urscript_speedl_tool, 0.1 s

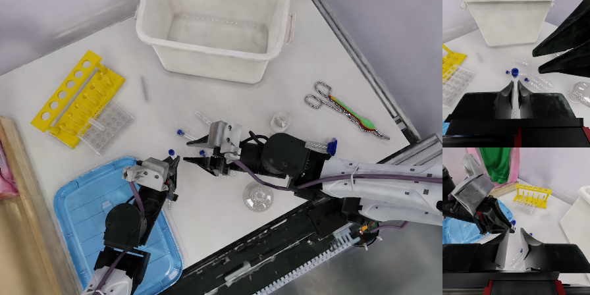R -69 573 117, -98 6 18, 18 -1 98, 27. L -116 640 111, 33 20 92, 94 -3 -33, 10. Camera 741, -1 98 21, 100 1 0

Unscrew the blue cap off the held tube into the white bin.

speedl(in_tool([0.008, 0.002, -0.001, -0.03, 0.01, -0.03]), a=5) # right
rq_move(165) # right
speedl(in_tool([0.001, -0.002, 0.003, 0.00, 0.00, 0.00]), a=5) # left
rq_move(255) # left
